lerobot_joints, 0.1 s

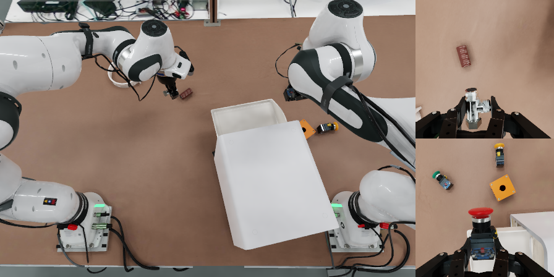R joints -18 -31 48 -136 25 114 97, 364 -266 292, 2 0 -100, -99 -15 -2, 39. L joints -6 13 -35 -121 13 131 16, 448 175 166, 2 2 -100, -90 -43 -3, 41. Camera -78 8 1035, 35 2 -94, 0 -100 -2
{"right_j1.pos": -18.1, "right_j2.pos": -31.0, "right_j3.pos": 47.6, "right_j4.pos": -135.6, "right_j5.pos": 24.9, "right_j6.pos": 113.8, "right_j7.pos": 97.1, "right_grip.pos": 43, "left_j1.pos": -5.6, "left_j2.pos": 13.3, "left_j3.pos": -35.0, "left_j4.pos": -121.0, "left_j5.pos": 13.3, "left_j6.pos": 131.4, "left_j7.pos": 16.5, "left_grip.pos": 45}

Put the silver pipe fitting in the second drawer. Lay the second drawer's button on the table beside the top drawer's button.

{"right_j1.pos": -17.2, "right_j2.pos": -34.0, "right_j3.pos": 43.4, "right_j4.pos": -143.4, "right_j5.pos": 26.4, "right_j6.pos": 115.6, "right_j7.pos": 91.5, "right_grip.pos": 0, "left_j1.pos": -7.8, "left_j2.pos": 15.0, "left_j3.pos": -35.9, "left_j4.pos": -116.4, "left_j5.pos": 12.5, "left_j6.pos": 128.2, "left_j7.pos": 14.7, "left_grip.pos": 0}
